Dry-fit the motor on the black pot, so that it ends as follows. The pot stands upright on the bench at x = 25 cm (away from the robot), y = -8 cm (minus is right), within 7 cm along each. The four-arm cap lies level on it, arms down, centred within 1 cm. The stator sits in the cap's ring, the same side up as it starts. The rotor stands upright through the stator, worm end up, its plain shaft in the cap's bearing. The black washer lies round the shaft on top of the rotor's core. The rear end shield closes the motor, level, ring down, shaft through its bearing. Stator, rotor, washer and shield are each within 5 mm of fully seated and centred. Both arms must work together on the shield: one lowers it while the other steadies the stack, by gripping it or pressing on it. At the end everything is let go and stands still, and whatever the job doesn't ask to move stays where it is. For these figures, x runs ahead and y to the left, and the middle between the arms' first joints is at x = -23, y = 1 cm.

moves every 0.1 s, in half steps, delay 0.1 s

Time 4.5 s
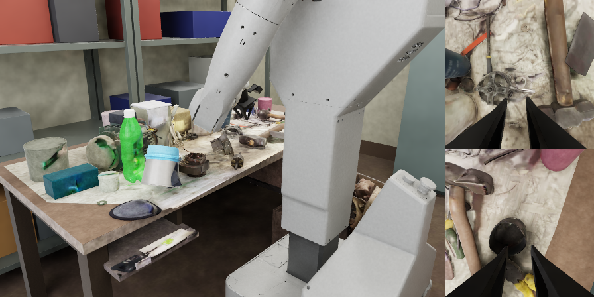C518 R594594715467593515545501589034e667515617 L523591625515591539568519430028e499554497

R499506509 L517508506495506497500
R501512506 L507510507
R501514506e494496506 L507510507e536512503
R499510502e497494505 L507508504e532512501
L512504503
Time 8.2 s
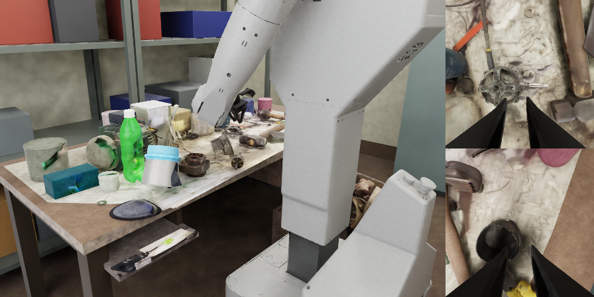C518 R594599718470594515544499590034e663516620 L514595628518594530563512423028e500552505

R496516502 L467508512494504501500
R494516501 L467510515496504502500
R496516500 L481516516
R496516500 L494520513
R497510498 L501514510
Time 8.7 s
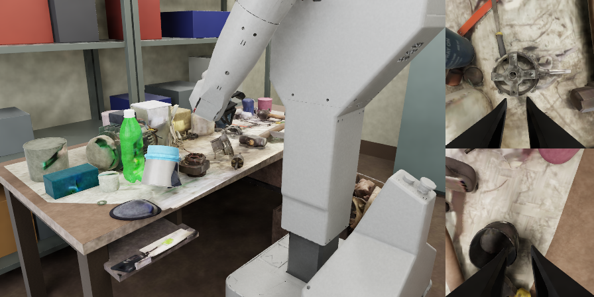C518 R594602719470594516544499590034e661518620 L506599631518595525561509421028e498549509

R497508498e500494504 L504510509e517504506
R498508499e499494506 L500512507e517504506
R499506502 L506514506
R501504506 L502516504
R500504504 L501514506
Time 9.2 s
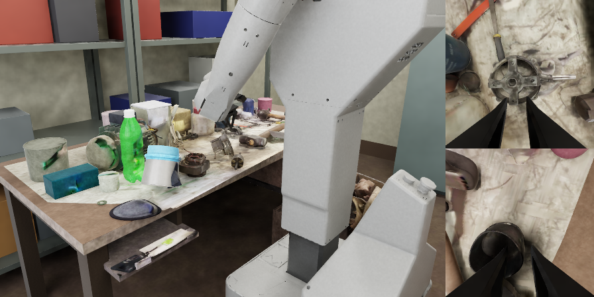C518 R592605717469594514543501590034e660518621 L508602632519595525561509421028e501550510

L500510504
R499504502 L500508504
R499506502 L500508504
R501504503 L500506504
hold
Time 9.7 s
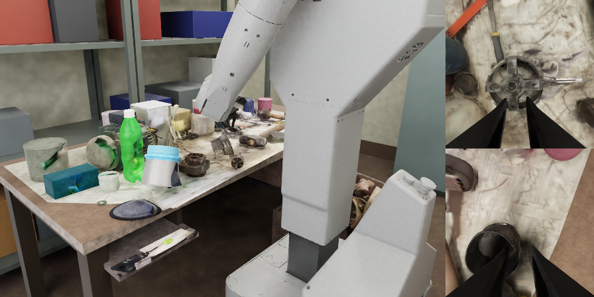C518 R593605719469594515544500590034e659518621 L508605633518595525561509421028e502550511

R499504497
hold
L496498502
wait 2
R500502500500500500465 L497498501500500500472
R500500500500500500465 L497500501500500500472
R500500500500500500480 L497500501500500500486
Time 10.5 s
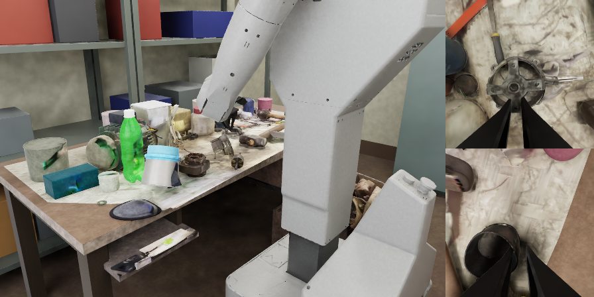C518 R593605719469594515544500590014e659518621 L508605633518595525561509421015e503550511

R500500500500500500493 L497500501500500500486
R500502500500500500493 L497500501500498500487
R500502500500500500493
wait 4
R501474498499498502494 L501486498
R499446497498496503494 L504472498
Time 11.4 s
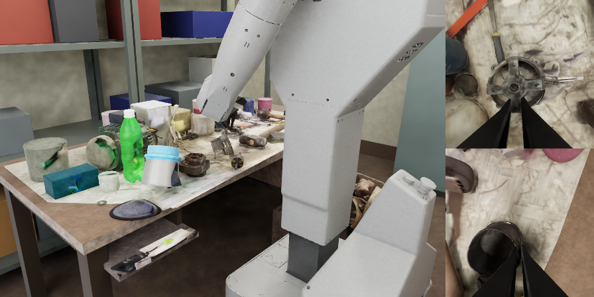C518 R593605719469594515544500590007e660517621 L508605633518595525561509421015e503550511

R481434477492484514494 L506460494
R466426467488476523494 L506450494503500499490
R455442463492478521494 L504452490508498498490
R450464455495484516494 L503456488511496497490
R447478446494486513494 L502460485509494496490
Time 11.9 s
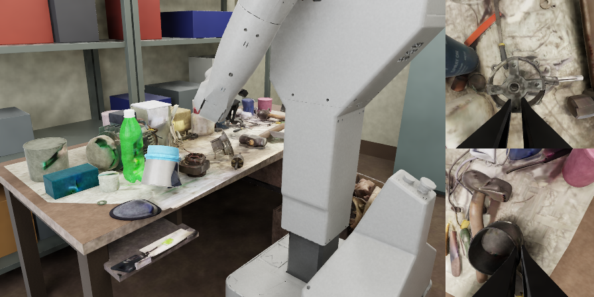C518 R586593711457590504530510595006e665512622 L509595633519594529563512423015e501550509

R462490455493490507494 L504480486
R461494457494492506494 L505476484507496497490e517516476
R453490454495492509494 L503468480511496497490e523522467
R440488444495490511494 L510462476512494496490
R454490460497492508494 L515480479507498497490
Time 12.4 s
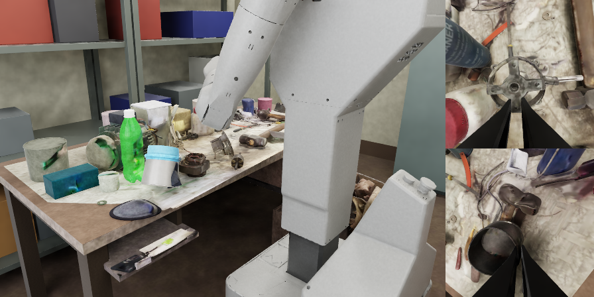C518 R576593699451587496521516597006e666513620 L508586629518591538567517428015e503554502

R458492462497494505494 L510482476508498495490
R452492456497494505494 L503478469512496496490
R444494446497494505494 L499472464514494497490e533524450
R457492459499494506494 L503488472508498498490e535520466
R457496459497494505494 L511494471508498498490
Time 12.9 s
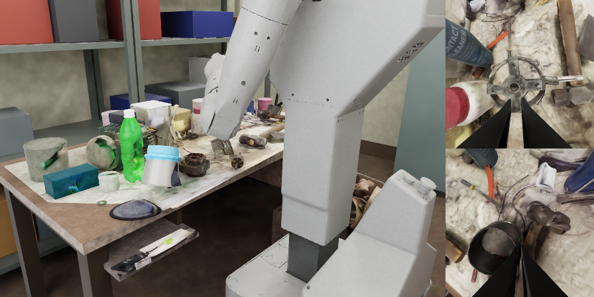C518 R564592689448585491514518597006e665516618 L509581623519586547570521432015e507558492

R451496453497496505494 L520488468510500495490
R444496446497494505494 L510478464515498495490
R455494455497494505494 L499490471511498497490e529514461
R456492461500496504494 L499500467508498498490e532514459
R452496456501496503494 L508494465511500497490
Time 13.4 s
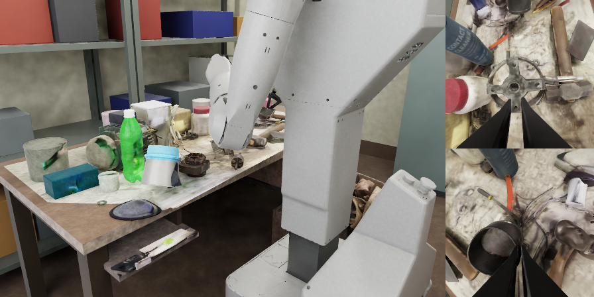C518 R554594678446583488510521597006e663520616 L510578616520582554572525436015e513562483

R442494445498494503494 L513488463515500495490
R455490463498496503494 L508494472509500496490
R453492462500496504494 L499502471508498498490
R450496455 L502498471512500500490
R441494447499494502494 L499490467515500498490
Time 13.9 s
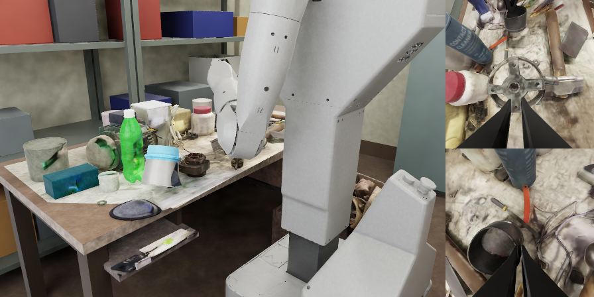C518 R544594667445583486507521598006e660525614 L511577609521576562574529439015e519564473

R453492462498494503494e484506507 L508498472508500498490
R451490461e482506506 L505502473507500497490
R449488461501498503494 L502498473511500497490
R442486457 L501492472515500498490
R454488464501496503494 L502496478510500499490
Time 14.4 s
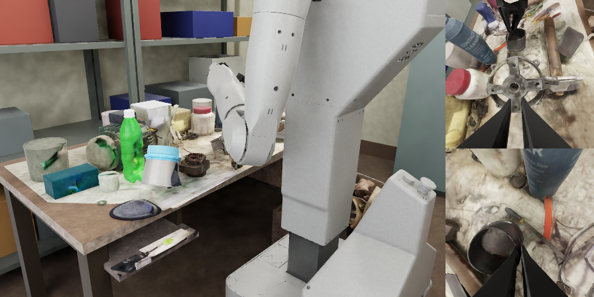C518 R533596657446583485504520598006e656529613 L511576603521568570575534443015e524565463

R453494454 L509504475508502498490
R452498452500496500494 L503498476511500497490
R442494450e468514502 L500492474513500498490
R452488463e477502511 L505498480508500498490
R452484463501496503494 L505500480510502499490
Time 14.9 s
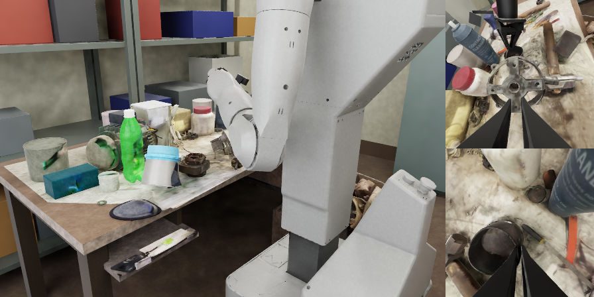C518 R522597645447583484502520598006e649534612 L511576598522562575576538447015e529564455

R449488464 L501496479513500498490
R439490455503496499494 L501492475514500500490
R454490464 L504498482507502500490
R454490457500496500494 L505498480510502499490
R453494459e466508505 L504494479515502498490
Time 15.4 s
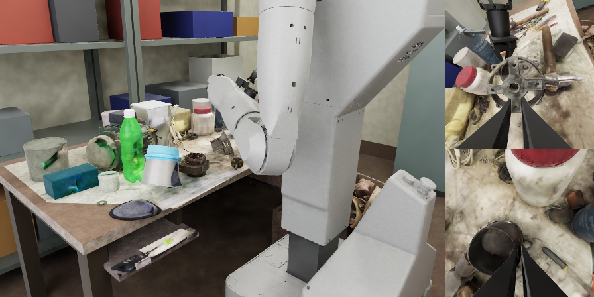C518 R511597635448584484499518598006e641538611 L511576593523555580576541450015e533563447

R454492464503500499494e468504511 L499492478515500498490
R448484463503498499494 L507500474515502498490
R441486459507498497494 L504496474520502498490
R440492453507498497494 L502492473523502498490
R443492451503498495494 L503494472522502499490
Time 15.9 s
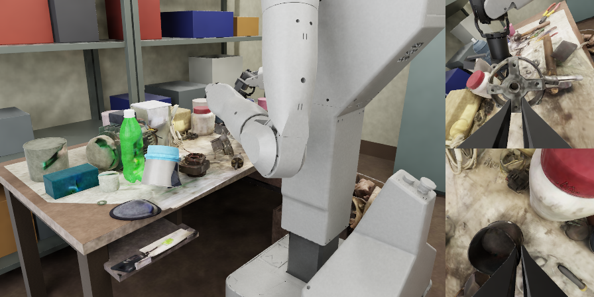C518 R501599626452587489500513599006e633540612 L510574588523541588576548457015e537562439

R453488469507500493494e450452566 L504492474523502498490
R456482487512502491494e445446570 L504494474523502498490
R457480497516504489494e434438572 L502494478523502498490
R458484493518504486494e423434572 L504492482522502499490
R467486496514502490494e436444557 L503494488514502500490
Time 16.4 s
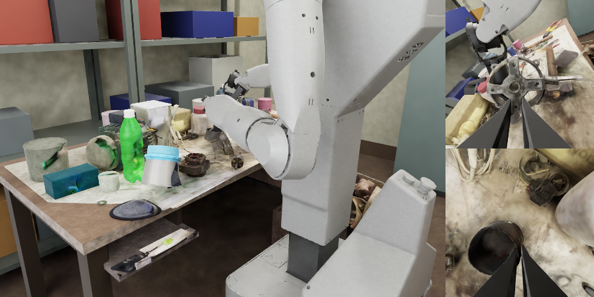C518 R492601615459591493501508600006e622533621 L510572583525523594577555467015e540559432

R477496500514504490494e446458542 L503492488514502500490
R479500508514504490494e451468531 L501488487522502499490
R480492509508502495494 L501492491514502500490
R484490507 L504498490513502498490
R495500504e489474521 L503492488517502499490
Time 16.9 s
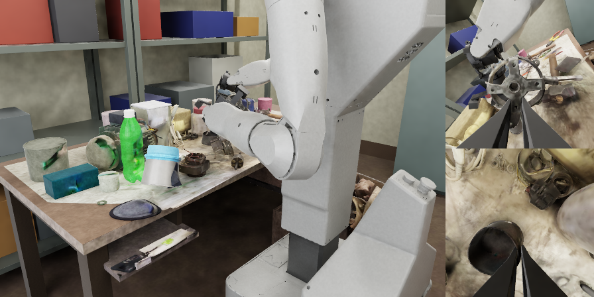C518 R489603614467594502503499600006e612526629 L510570580526510596576559473015e542558429

R501510503e487468525 L501488487522502499490
R496504510 L501492487522504499490
R493500519 L502492489520504498490
R498508511e488474519 L500490488519502500490
R500506507e489476517 L500492493512500500490
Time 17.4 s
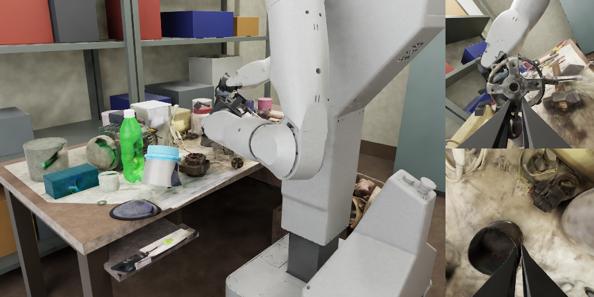C518 R488605613466594501503500600006e609523631 L511569577528493596576562482015e542558428

R503502511 L500496496
R506502509 L503496499
R504500505 L500494500
R504500505 L500494500
R502500504 L502494501
R504500505 L502494501
R502500504 L500494500
R504500505 L500494500
R504500505 L502494501
R504500505 L502494501
R502500504 L502494501
R502500504 L500494500
R505502503 L500494500
R505502503 L502494501
L500494500
L500496500
L500494500
L502494501
L502494501
L500496500
L500496500
L502494501
L500494500
L500494500
R500500500500500500540 L502496501
R500500500500500500540 L500496500
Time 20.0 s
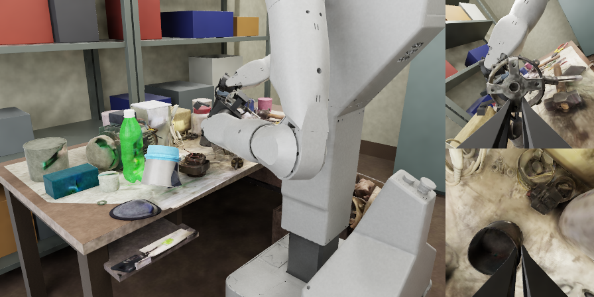C518 R488605615465594501503500600010e608520633 L511569577528491595576562483015e543558428

R498500499499500502532 L500494500
R495498497499500502511 L500494500
R497498498 L500494500
R498498496 L502496501
R498498496 L502496501
R496498495 L500496500
R498498496 L500496500
R499474494 L500496500
R500448496 L500496500
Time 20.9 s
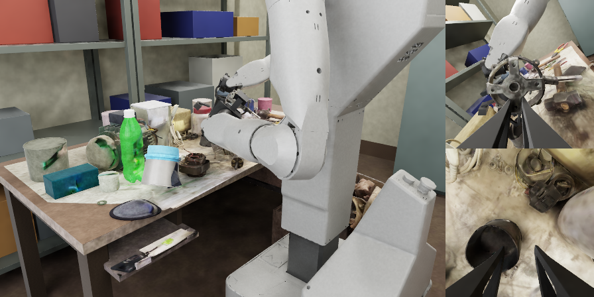C518 R488605615466594502503499600045e608519634 L511569577528491595576562483015e543558428

R501442494485500505500e510456530 L502496501
R498446496472502506500e511446535
R499452506467502508500
R501458510466504509500
R511470497464504508500
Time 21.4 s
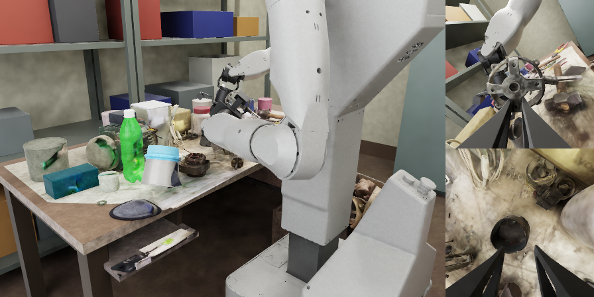C518 R490594613463592484503518598045e612512638 L511568577528491595576563483015e543558428

R518478490463504507500e524468517
R522478483461504506500e526466516
R523472489464504506500
R518462494463506510500
R526468488461504509500
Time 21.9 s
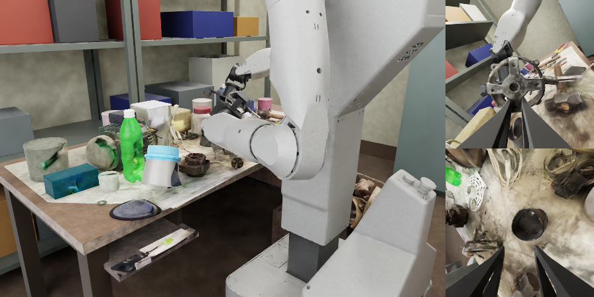C518 R496589608458579456504550586045e619507641 L511568577528490595576563484015e543558428

R537476485461504506500
R542478481462504505500
R545476481462504505500
R545474481461504506500
R545472481461504506500
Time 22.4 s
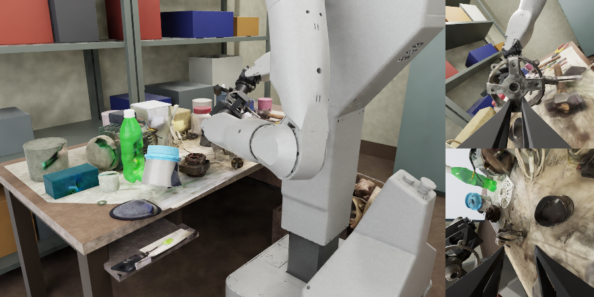C518 R505582604453558433502577564045e629505640 L511568577528490595576563484015e543558428

R543472480463504507500
R542472481463504507500
R541472483461504506500
R537474483461504506500
R533476485462502505500
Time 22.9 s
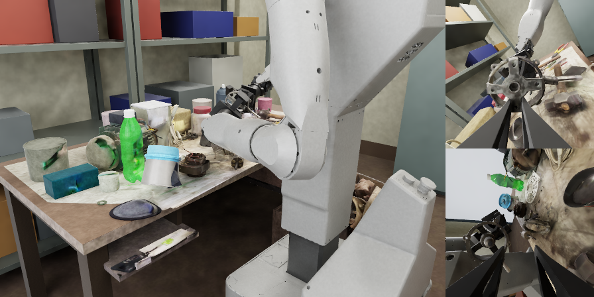C518 R515574599448529419498594535045e638505638 L511568577528490595576563484015e543558428

R527478484462502505500
R522480480462502505500
R514482478459502505500
R508486479459502505500
R498492480467502503500
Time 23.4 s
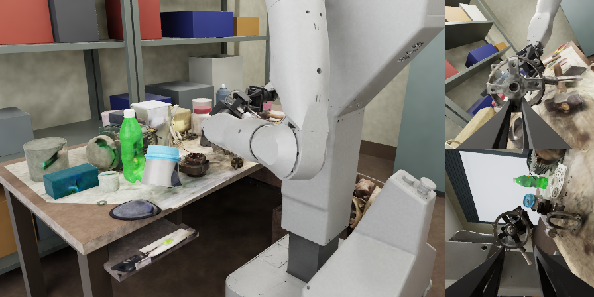C518 R522568597446499416494600502045e641508636 L511568577528490595576563484015e543558428

R491492476475502503500
R491490480479502503500
R490492482486500503500
R488496485
R489494488
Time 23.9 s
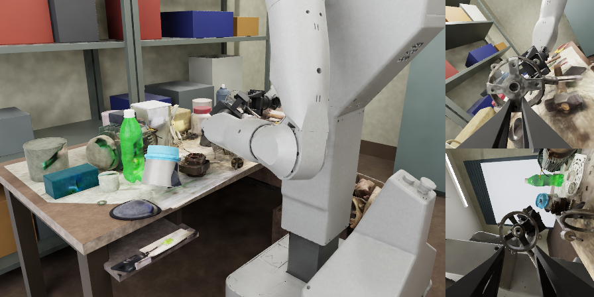C518 R521567592445484418493599485045e638512634 L511568577528490595576563484015e543558428

R491494492
R495494497
R495496497
R495496497
R495496497
R497494498
R497494498
R497496498
R497498498
R497498498
R497496498
R498496499
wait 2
R490494489503500499500
R483490478504500500500
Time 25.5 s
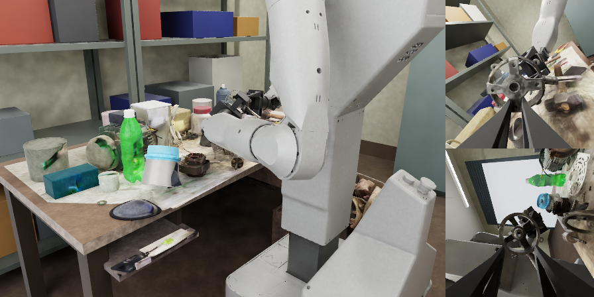C518 R520567591445483418493599484045e638513634 L511568577528490595576563484015e543558428

R482486472503500502500
R482488472503500502500
R481490477
R484490481
R489492488
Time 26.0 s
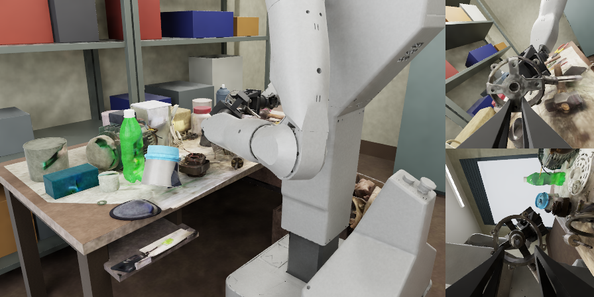C518 R517566585445486418494599487045e637513634 L511568577528490595576563484015e543558428

R490494489
R489494491
R490494489
R489492488
R489494488e488496504
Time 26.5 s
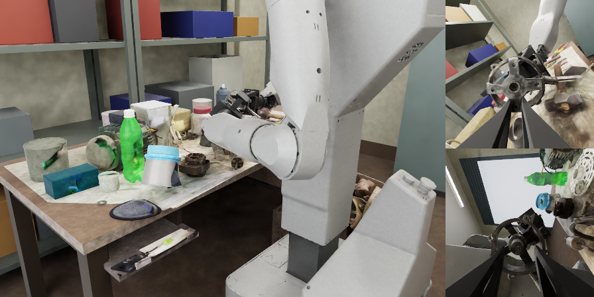C518 R515565582445486418493599487045e635514634 L511568577528490595576563484015e543558428

R491494492e490496505
R495494497
R494494501
R496496502
R496496502
R496496502
R496496502
R496496502
hold
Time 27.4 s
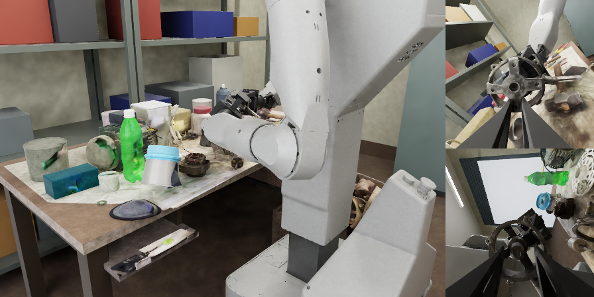C518 R514565581445485418493599487045e634514634 L511568577528490595576563484015e543558428

hold
hold
hold
R500500500500500500460
R500500500500500500460
R500500500500500500469
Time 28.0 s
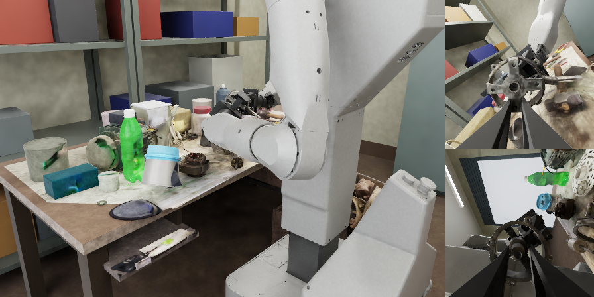C518 R513564581445485418493599487028e634514634 L511568577528490595576563484015e543558428

R501502498501500498474
R501502498501500498474
R500502500500500500474
hold
hold
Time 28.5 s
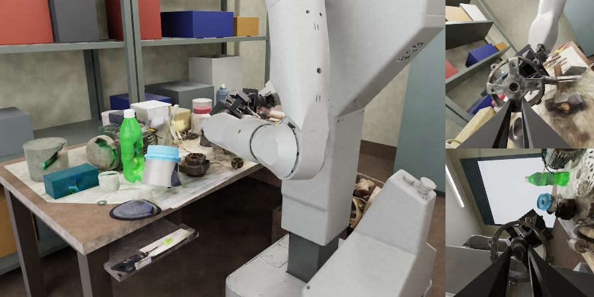C518 R513564581445485418493599487026e634514634 L511568577528490595576563484015e543558428

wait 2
L500500500500500500515
L500500500500500500515
L500500500500500500512
L500506500
L498506499
L500504500
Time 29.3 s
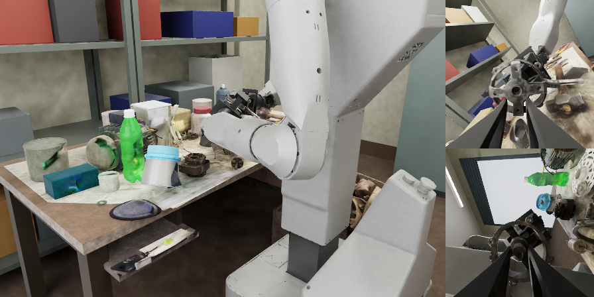C518 R513564581445486418493599487026e634514634 L511567577528489595576563484027e543557427

hold
L495504481
L490504463
L483506440491502499500
L477508427483502497500
L487508449487502499500
L488506450483502497500e468470445
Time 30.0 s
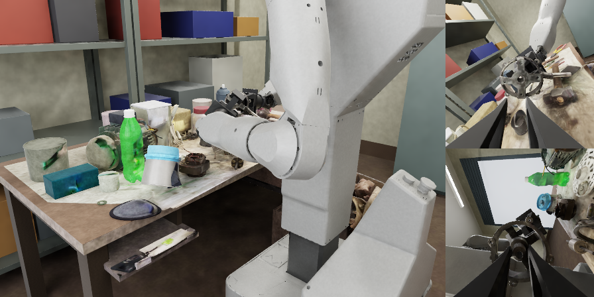C518 R513564581445485418493599487026e634514634 L506566566528493596578560482027e540553419

L484502443478502494500e462462436
L482500442480504495500
R498506503515500495490 L475508438478502498500
R496510507529502492490 L473508437474502496500
R495502509524502496490 L485506448479504496500
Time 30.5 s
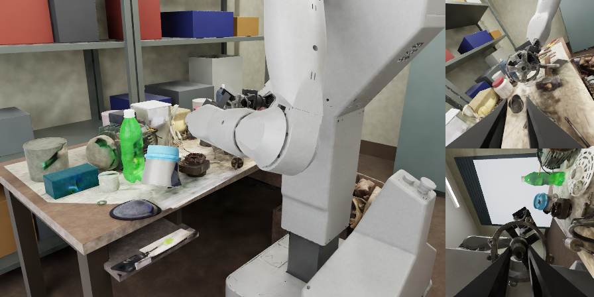C518 R513567580445492417496600494026e634513635 L501566554529507596580553472027e532545406

R493496519524504496490 L477506446476504497500
R488508519533504492490 L469508441472502497500
R491498511522502495490 L475504456480500497500
R488496516521504497490 L478512456478502498500
R486512522532506494490 L476516452473502495500
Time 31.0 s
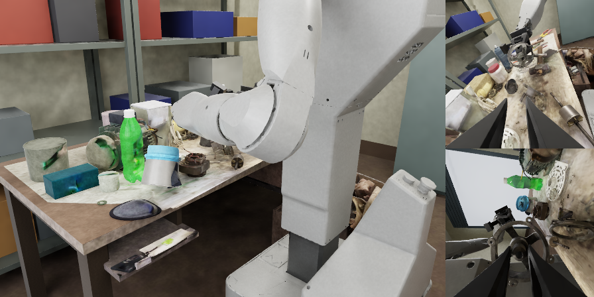C518 R512569583444515419502599517026e637508637 L494566542530523593581545463027e524535395

R484516526537504493490 L465520446466502498500
R484510530537504493490 L459520449467502501500
R479514534539504494490 L470522458468502499500
R478514531536502494490 L472526462468502499500
R476518535537504493490 L472528469467500501500
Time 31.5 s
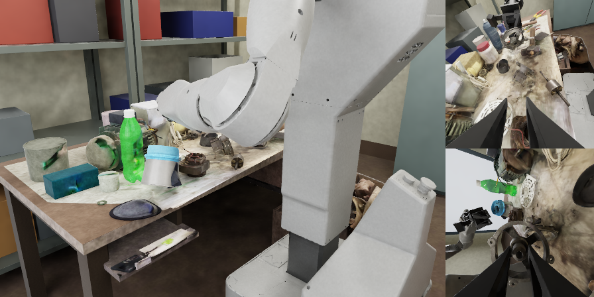C518 R509576589443545431511587547026e637504639 L486571531531546583582531452027e514527389

R474520534539504494490 L472526473468500502500
R477518530539502494490e486506500 L474526477468502502500
R477518526536502494490e482510498 L474526484469502504500
R477520521536502494490 L479526489469500504500
R482526517536500492490 L481526488469500504500
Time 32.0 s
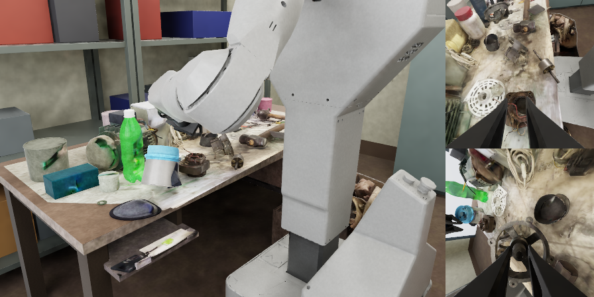C518 R504582600445570454519564574026e633504640 L481578526531567568582517446027e504523389

R482524514537500493490 L484524492469500504500
R479514515536502494490 L484522495470502507500
R483502504522500499490 L486510500482502506500
R487504499523500498490 L487508502481500505500
R491510504529502495490 L489516498475498506500
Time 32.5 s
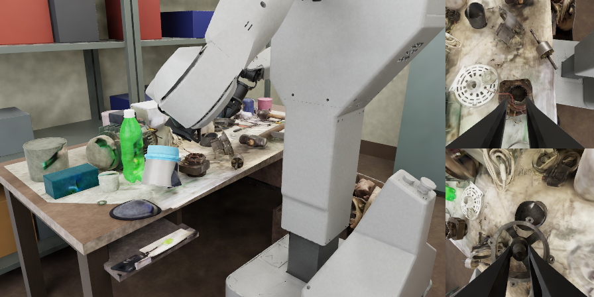C518 R501588604450583476524540589026e628506640 L479583524529581551582507443027e495523394

R492508502524500496490e486520492 L493512500481500505500
R489498488519498500490e487522490 L488504504491500504500
R495502492525500497490 L492510502491500504500
R503510488523500493490 L497514501489500503500
R496502483526500495490 L500512500494500501500
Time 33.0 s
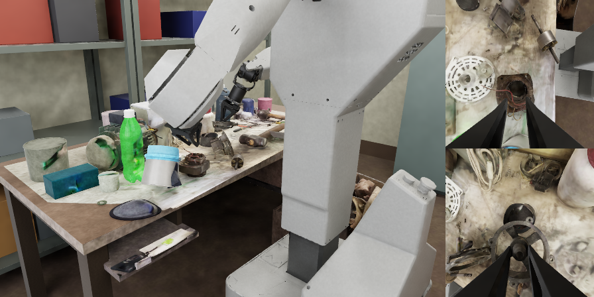C518 R501590606454589497526517595026e624509639 L479587524527588540582501442027e490524398

R496500483531500496490 L493510503
R494498482523498498490 L496510500
R495498485507498500490e495518490 L497506501
R498498496e503514492
hold
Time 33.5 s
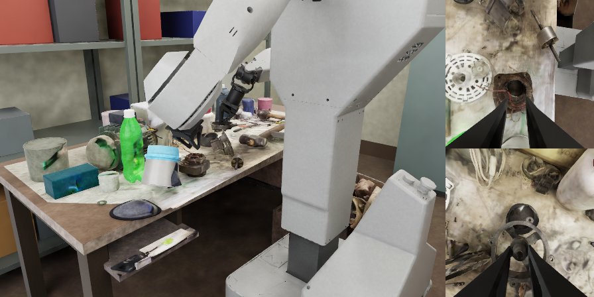C518 R499590602456589510525501597026e619513638 L479589524526589538582500442027e490525399

R502502504
R501498506
R499498506
R500498504
R500498504
R500498504
R500498504
R500498504
R500498504
R500498504
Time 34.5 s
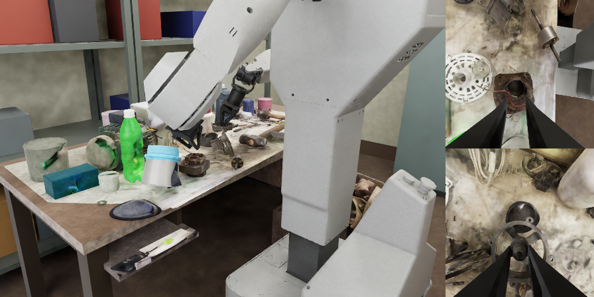C518 R500591601456589510526501597026e620514637 L479589524526589538582501442027e489525399

hold
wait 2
Le475480499
Le453460497
L496498495e438446497
L483494497e438444502
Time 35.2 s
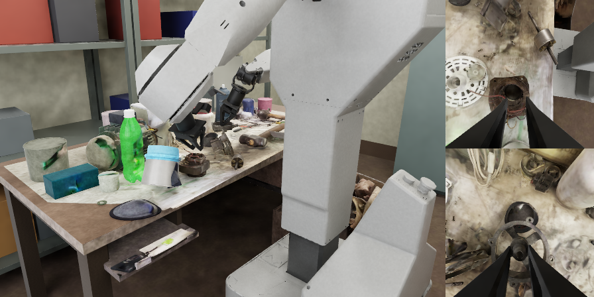C518 R500591602456589511526501597026e620514637 L481590524528588538581500442027e485521399

L482492498e439444504
L487494499e441444508
L489494498e443444512
L483492501e448448512
L481490505e454454514
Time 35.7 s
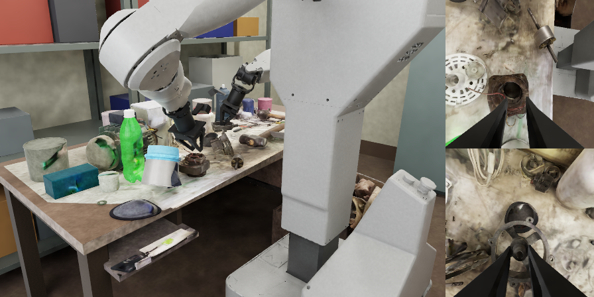C518 R500591602456589511526501597026e620514637 L481590523527589537581499442027e472508400

L482488506e461460514
L484488507e466466514
L485490505e470468514
L485490505e473472514
L486490508e474474515
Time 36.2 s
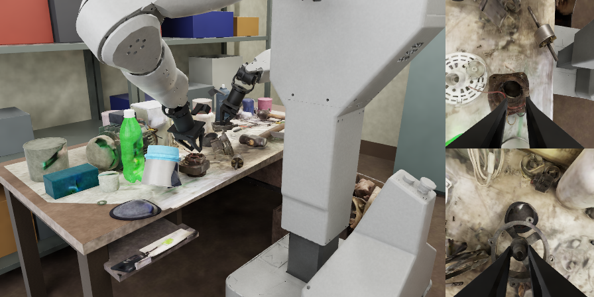C518 R500591602456589511526501597026e620514637 L481590523527589537581499442027e463500403

L486490508e474476515
L488490509e477476514
L486490508e477476514
L485488509e480478513
L486488508e480478513
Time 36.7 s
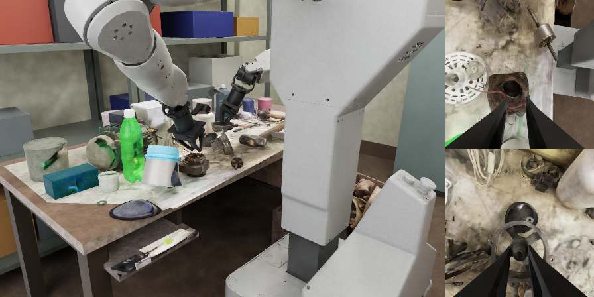C518 R500591602456589511526501597026e620514637 L481591523527589537581499442027e458494405

L486490508e484480511
L485490509
L488490509
L494492506
hold
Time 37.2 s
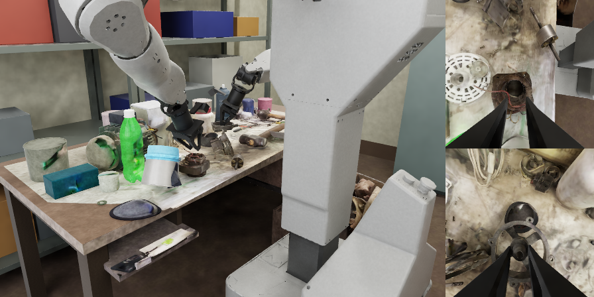C518 R500591602456589511526501597026e620514637 L479590523526589537581500442027e456491407

hold
R486500503 L497500501500500500540
R472500506502500501490 L497500501500500500540
R466500509 L498500499498500499540
R463498503502500504490 L500498500500500500530
